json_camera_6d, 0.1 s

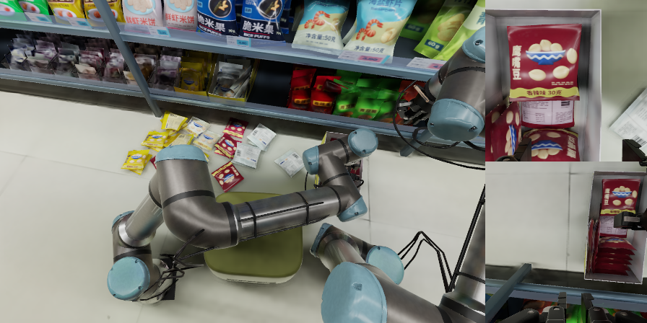R 489 -122 697, 20 24 95, -97 -10 24, 18. L 352 16 944, 9 22 97, -97 -19 13, 88. Camera 1003, -2 -46 -89
{"right": {"position": [0.489, -0.122, 0.697], "rotation": [-0.156, 0.964, -0.214, -0.966, -0.104, 0.235], "gripper": 0.018}, "left": {"position": [0.352, 0.016, 0.944], "rotation": [-0.214, 0.956, -0.200, -0.973, -0.190, 0.131], "gripper": 0.088}}

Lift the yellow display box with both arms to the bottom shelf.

{"right": {"position": [0.489, -0.122, 0.697], "rotation": [-0.156, 0.965, -0.212, -0.966, -0.104, 0.237], "gripper": 0.019}, "left": {"position": [0.331, -0.018, 0.948], "rotation": [-0.199, 0.978, -0.064, -0.974, -0.190, 0.127], "gripper": 0.088}}
